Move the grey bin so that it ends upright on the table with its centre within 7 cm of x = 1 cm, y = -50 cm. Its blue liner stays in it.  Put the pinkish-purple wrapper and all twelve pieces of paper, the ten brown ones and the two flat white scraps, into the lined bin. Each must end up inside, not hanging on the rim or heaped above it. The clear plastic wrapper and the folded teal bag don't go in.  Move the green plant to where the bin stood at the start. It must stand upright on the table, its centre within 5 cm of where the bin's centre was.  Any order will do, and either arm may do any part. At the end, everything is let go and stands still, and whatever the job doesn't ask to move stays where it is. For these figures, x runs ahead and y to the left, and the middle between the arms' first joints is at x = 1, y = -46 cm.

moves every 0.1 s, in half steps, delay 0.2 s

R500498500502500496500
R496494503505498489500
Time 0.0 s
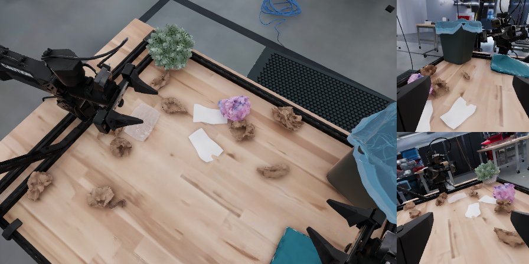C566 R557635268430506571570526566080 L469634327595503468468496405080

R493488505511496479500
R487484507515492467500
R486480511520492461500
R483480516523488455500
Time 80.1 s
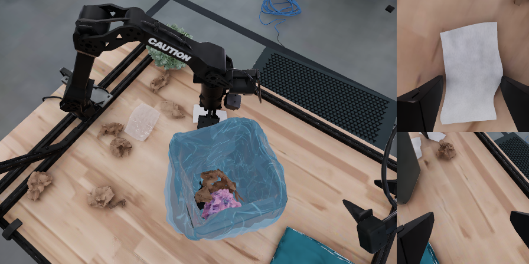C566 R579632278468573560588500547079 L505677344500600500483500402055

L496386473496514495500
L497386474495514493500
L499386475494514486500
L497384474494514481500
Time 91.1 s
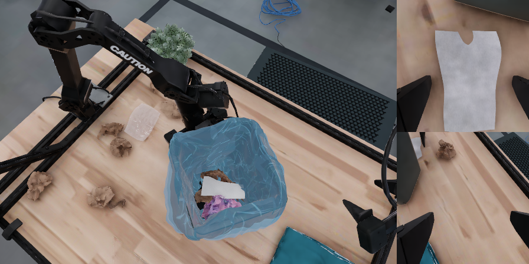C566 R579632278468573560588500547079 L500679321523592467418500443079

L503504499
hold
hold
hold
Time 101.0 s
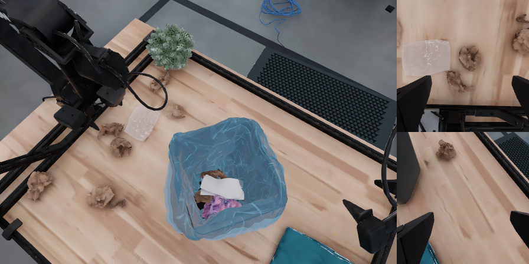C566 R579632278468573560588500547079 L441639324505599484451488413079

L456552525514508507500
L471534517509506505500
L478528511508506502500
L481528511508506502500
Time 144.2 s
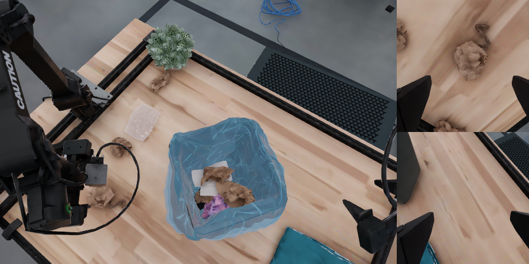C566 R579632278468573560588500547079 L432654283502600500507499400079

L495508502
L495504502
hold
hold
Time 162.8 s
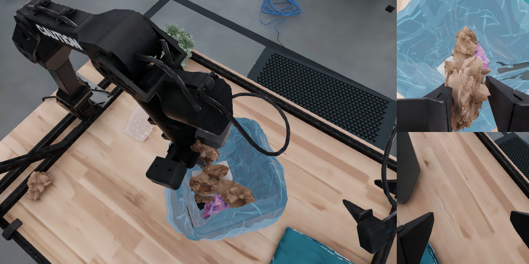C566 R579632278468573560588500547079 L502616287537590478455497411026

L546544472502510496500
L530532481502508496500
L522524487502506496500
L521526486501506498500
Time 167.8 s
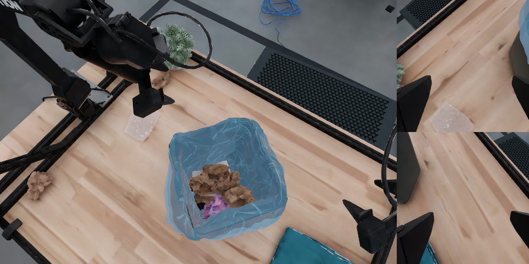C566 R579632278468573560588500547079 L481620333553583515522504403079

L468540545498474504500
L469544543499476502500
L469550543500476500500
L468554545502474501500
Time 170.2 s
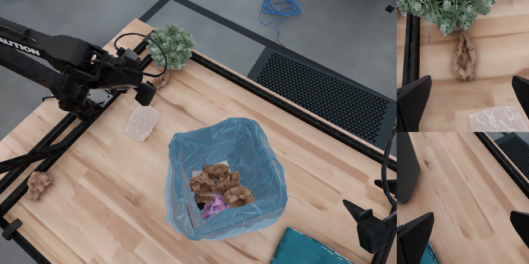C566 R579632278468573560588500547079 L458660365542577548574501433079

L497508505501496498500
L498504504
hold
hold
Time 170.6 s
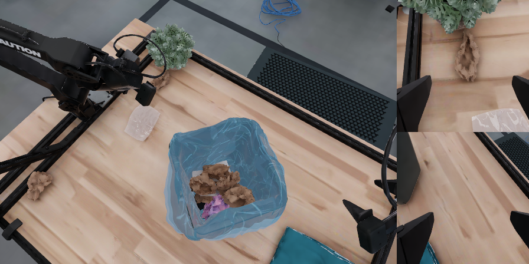C566 R579632278468573560588500547079 L458662366542576549576501435079

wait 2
L512520517500504500493
L525540535500506500493
L530548542500508500500
L520534526500506500500
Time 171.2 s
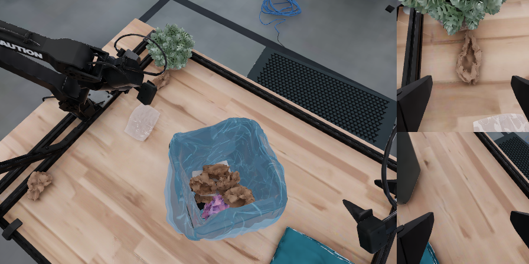C566 R579632278468573560588500547079 L459664368542576549576500435075

L515528519
L518526518
L515526519
L513522514
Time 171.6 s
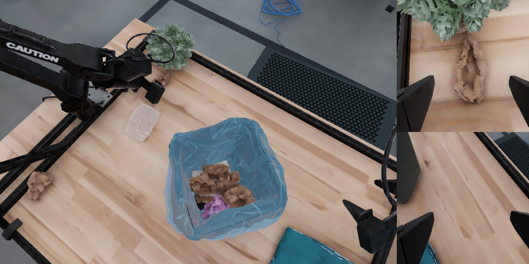C566 R579632278468573560588500547079 L463672373543576548574500432073

L511518510
L507514508
L505512507
L504512506
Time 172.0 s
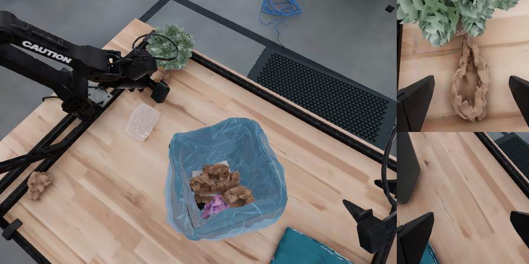C566 R579632278468573560588500547079 L466675376544576548574500432073

L504510505
L504508505
L504508505
L502508505
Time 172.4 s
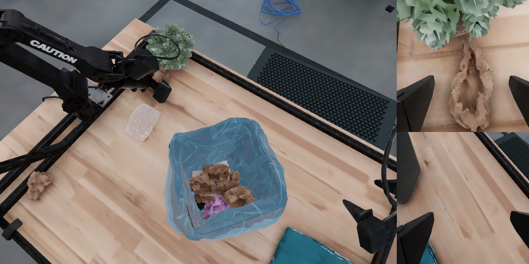C566 R579632278468573560588500547079 L467678377543576548574500432073

L501506503
hold
hold
hold
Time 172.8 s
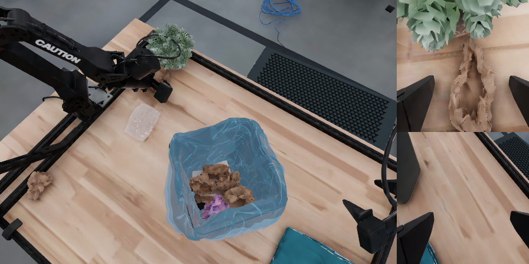C566 R579632278468573560588500547079 L467679378543576548574500432073

hold
L500500500500502500460
L500500500500502500460
L498500499500502500460
L500500500500500500460
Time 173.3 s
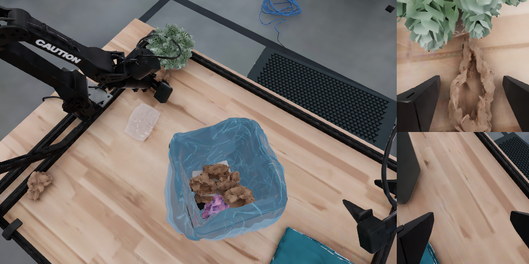C566 R579632278468573560588500547079 L467679378544577547573500432051

L500500500500500500470
L500500500500500500470
L500500500500500500470
hold
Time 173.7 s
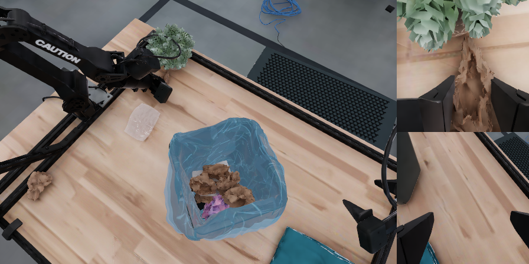C566 R579632278468573560588500547079 L467679378544577547573500432030

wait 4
L499484484495508504508
L498466470494516508500
L498442447489526512500
L502424434486532513500
L508412428489534512500
L512408428491534509500
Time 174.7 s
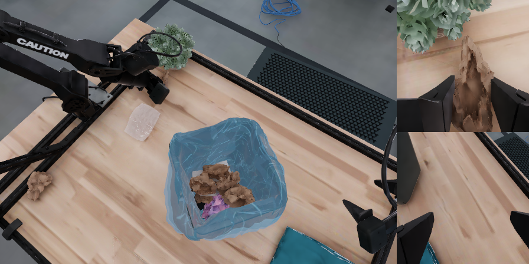C566 R579632278468573560588500547079 L467668369544583535561500421030

L518408429493532505500
L522408430495530504500
L530410428496530503500
L535412430497530501500
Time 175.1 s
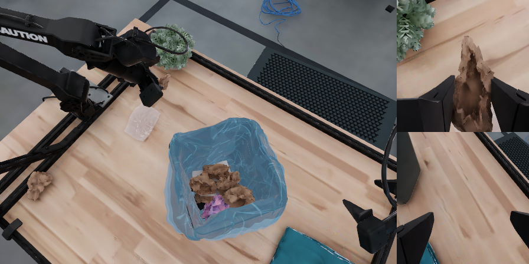C566 R579632278468573560588500547079 L470652356546586521544499410030

L539414428498530499500
L542416427499528497500
L544420426499528497500
L544422426499528497500
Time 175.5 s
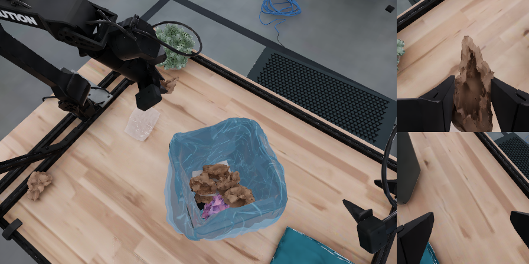C566 R579632278468573560588500547079 L477635341549587510525498403030

L546424422500530496500
L548430419502530496500
L545448429503526499500
L539464437501522498500
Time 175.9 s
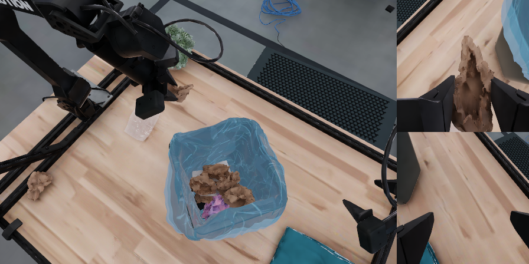C566 R579632278468573560588500547079 L486620326552586500505497400030

L536472442501522498500
L524480461500514500500
L524490458502514501500
L533496447502518501500
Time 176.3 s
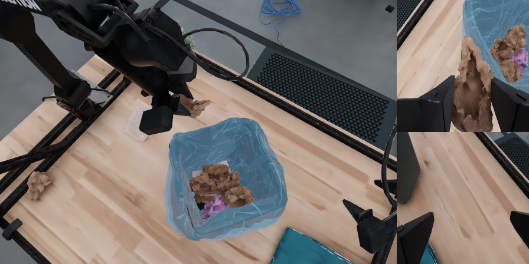C566 R579632278468573560588500547079 L494612313552585493488498401030

L539496437502522501500
L524498461502514501500
L524510461502514501500
L532518451502518501500
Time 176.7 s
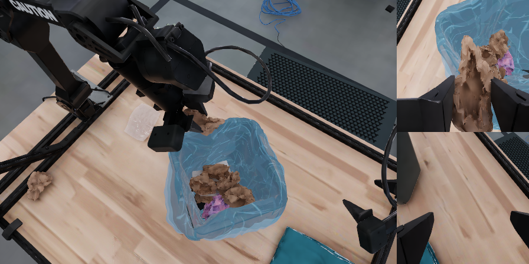C566 R579632278468573560588500547079 L500612303550586488477499403030

L540524439502522501500
L524514461500514500500
L523522467502512501500
L528534458502516501500
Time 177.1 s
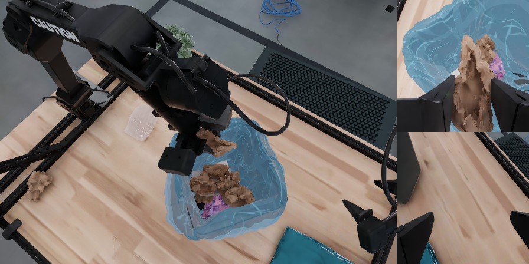C566 R579632278468573560588500547079 L506616293547587482464500407030

L532542451501520503500
L522528466501514503500
L519522476502510501500
L516522477500510500500
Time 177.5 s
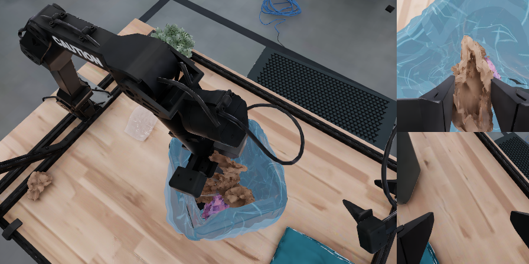C566 R579632278468573560588500547079 L510622286544587479456501410030

L515524479500510500500
L513520484500508500500
L509516487500506500500
L508512488500506500500
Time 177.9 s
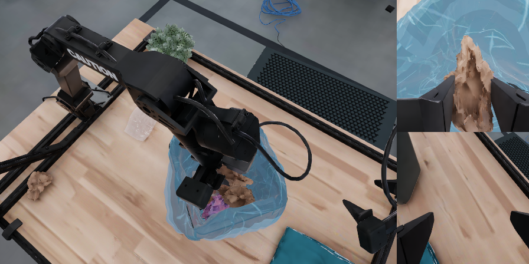C566 R579632278468573560588500547079 L514627282541588476449501414030

L507510490
L506508492
L505508494500502500500
L504506493499504502500
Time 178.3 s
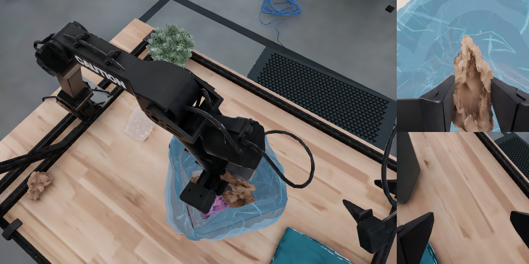C566 R579632278468573560588500547079 L515630280541588476447501415030

L505506494
L505506496500502500500
L504504497
hold
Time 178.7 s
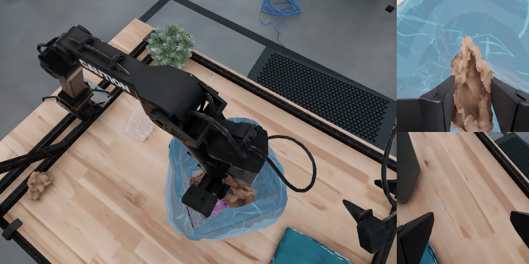C566 R579632278468573560588500547079 L516631279540588474446500416030

hold
hold
hold
L500498500500500500540
L500496500500500500540
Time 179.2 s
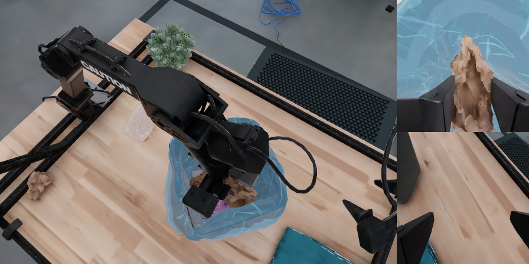C566 R579632278468573560588500547079 L516631279540588474445500416030

L483470507496500507538
L463444510494498512519
L438428511493498514507
L421430509494498512500
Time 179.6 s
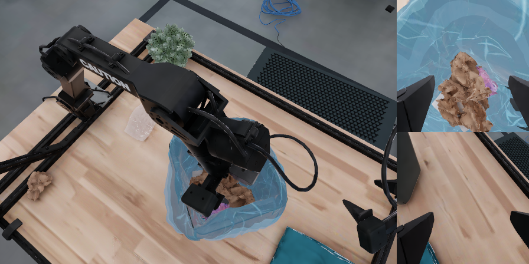C566 R579632278468573560588500547079 L514627280538589474445498416075

L418452503496500512500
L422470499500504509500
L428480497501504507500
L427490499504506506500
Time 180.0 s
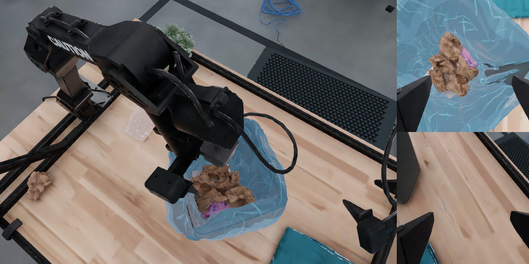C566 R579632278468573560588500547079 L500615281530591471446491416079

L426496500504508506500
L424500499505510507500
L424504499505510507500
L425512502508510506500
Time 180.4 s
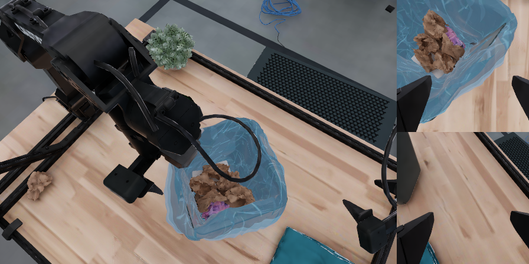C566 R579632278468573560588500547079 L483613281524593471442490419079

L427514503508510506500
L427518503508510506500
L427522503508512506500
L428526504508512506500
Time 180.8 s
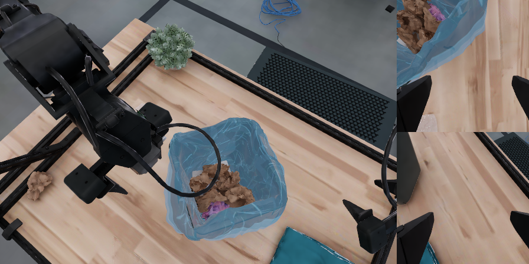C566 R579632278468573560588500547079 L468615281518595474436491423079

L458516503505508503500
L458518503507508504500
L446524504509508505500
L430532500510512507500
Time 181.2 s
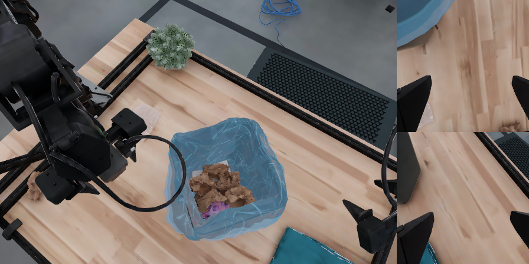C566 R579632278468573560588500547079 L458619282514596478432493427079

L458520503504508505500
L461520502505508503500
L446526500509510505500
L433534500512514508500
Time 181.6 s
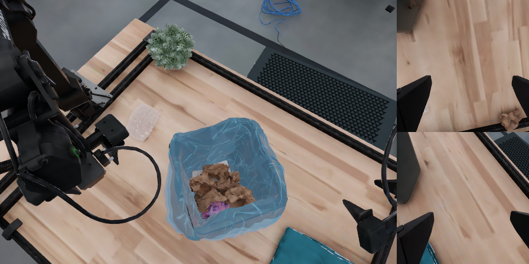C566 R579632278468573560588500547079 L447623283509598482427494432079

L461522502506508505500
L460522500507510504500
L445528499509514505500
L431536499512516508500
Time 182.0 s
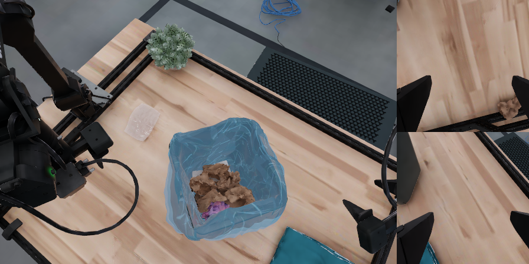C566 R579632278468573560588500547079 L438628283505599487423496437079

L462520501507508504500
L461520498509510505500
L447528498512514506500
L431536499513518509500
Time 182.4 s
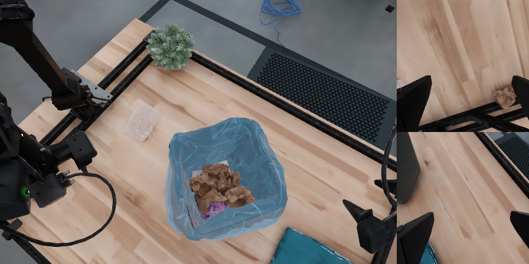C566 R579632278468573560588500547079 L427634282500600493417496444079

L460522500508510506500
L460522500510510507500
L447530498513514509500
L434538498516518508500
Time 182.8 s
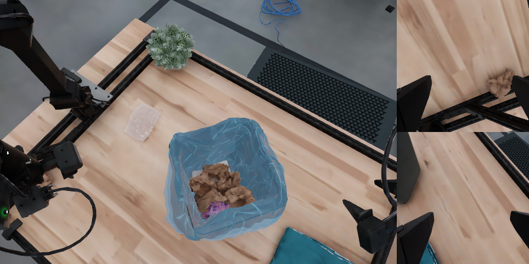C566 R579632278468573560588500547079 L417639282495600501413496452079

L460522500511510505500
L462524499510508507500
L451534500512512511500
L439538500514516512500
